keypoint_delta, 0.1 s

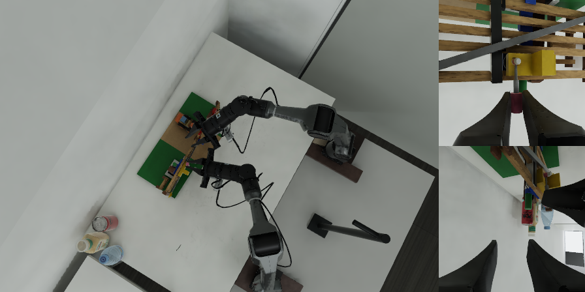R -94 1214 225, -75 48 -45, 53 3 -85, 30. L -106 1292 148, -92 33 21, -21 2 -98, 11. Camera 1440, 0 99 17, 100 0 0

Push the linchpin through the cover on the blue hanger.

R500500500497500504502500496 L500502499502499511497500489
